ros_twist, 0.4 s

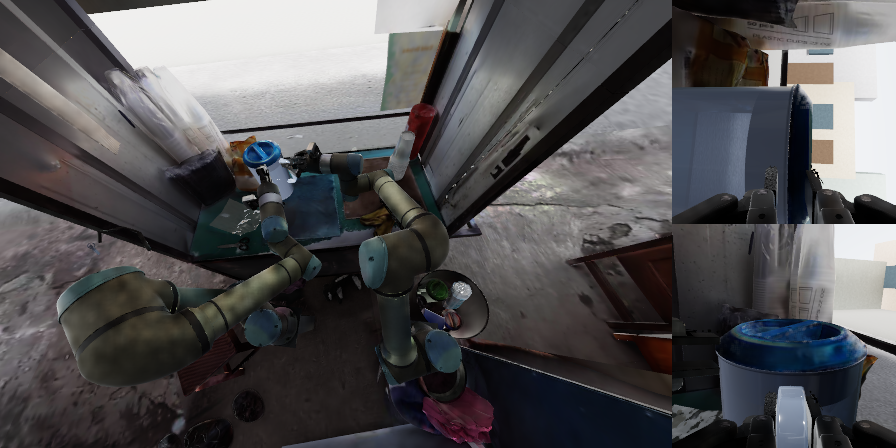R 615 311 1075, 16 97 -17, 99 -16 1, 22. L 547 372 1103, 90 42 -13, 11 5 99, 22. Camera 63 11 1654, 44 9 -89, 10 -99 -5

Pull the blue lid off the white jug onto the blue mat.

right_twist: {linear: {x: 0.001, y: 0.001, z: -0.004}, angular: {x: 0.00, y: 0.00, z: 0.00}}
right_gripper: {position: 0.000}
left_twist: {linear: {x: 0.009, y: 0.002, z: 0.000}, angular: {x: 0.00, y: 0.00, z: 0.00}}
left_gripper: {position: 0.022}
